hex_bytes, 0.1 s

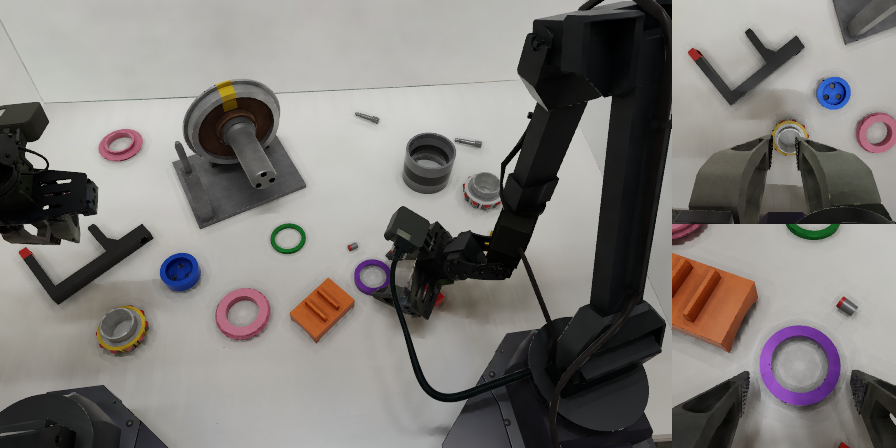R 74 685 366, -66 71 27, 38 1 92, 67. L -350 511 331, -3 99 16, 99 1 13, 19. Camera 715, -1 83 56, 100 1 0

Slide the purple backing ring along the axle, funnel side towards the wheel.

7F57F9814800800800002800800800800800800BA2
